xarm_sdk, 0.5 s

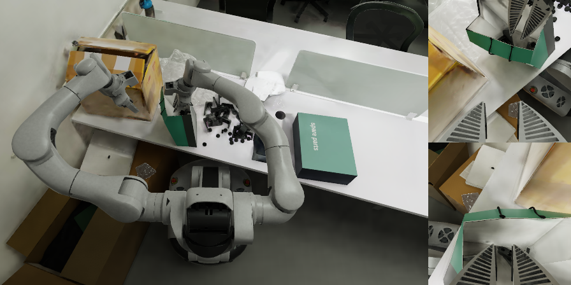R 584 189 195, 8 35 -93, 97 17 14, 23. L 502 357 318, 24 -13 -96, -80 -59 -12, 47. Camera -199 -8 1294, 47 0 -88, 2 -100 2
right.set_servo_cartesian([584.3, 188.8, 195.1, 171.2, -19.4, 102.9])
right.set_gripper_position(166)
left.set_servo_cartesian([501.8, 357.3, 318.2, -172.9, -14.0, -55.6])
left.set_gripper_position(332)

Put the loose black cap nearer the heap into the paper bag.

right.set_servo_cartesian([570.5, 136.0, 272.4, 171.9, -18.1, 104.1])
right.set_gripper_position(175)
left.set_servo_cartesian([501.8, 357.2, 318.1, -173.0, -14.1, -55.5])
left.set_gripper_position(343)
